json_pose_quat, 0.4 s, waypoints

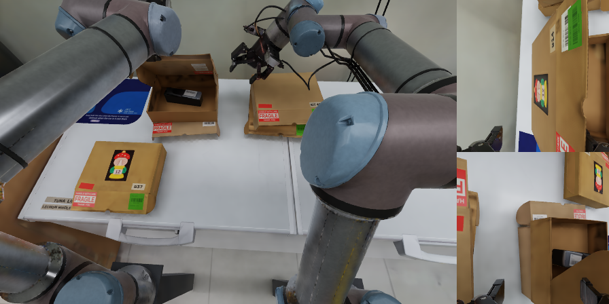R 701 6 223, -3 59 -81, -4 81 59, 88. L 678 269 353, 45 2 -89, -89 -4 -45, 88. Camera 75 2 750, 50 5 -87, 6 -100 -2
{"right": {"position": [0.701, 0.006, 0.223], "rotation": [0.010, 0.026, -0.950, -0.311], "gripper": 0.088}, "left": {"position": [0.678, 0.269, 0.353], "rotation": [0.168, -0.704, 0.672, -0.159], "gripper": 0.088}}

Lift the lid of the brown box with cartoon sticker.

{"right": {"position": [0.701, 0.006, 0.224], "rotation": [0.010, 0.025, -0.950, -0.311]}, "left": {"position": [0.710, 0.272, 0.377], "rotation": [0.169, -0.704, 0.671, -0.160]}}
